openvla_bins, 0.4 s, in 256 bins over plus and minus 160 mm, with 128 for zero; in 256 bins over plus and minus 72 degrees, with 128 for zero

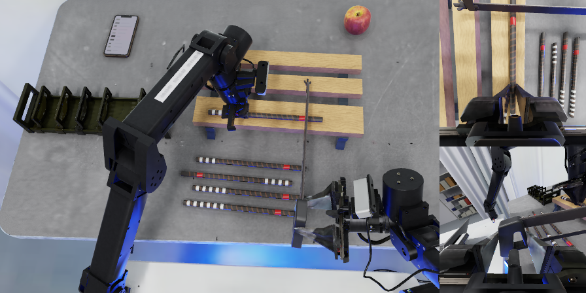R 157 136 721, -94 5 33, 19 -71 68, 56. L 59 -80 890, 36 43 83, -13 90 -41, 12. Camera 863, -9 -41 -91

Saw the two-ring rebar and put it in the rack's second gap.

125 134 140 128 128 128 44 126 128 127 129 127 128 0
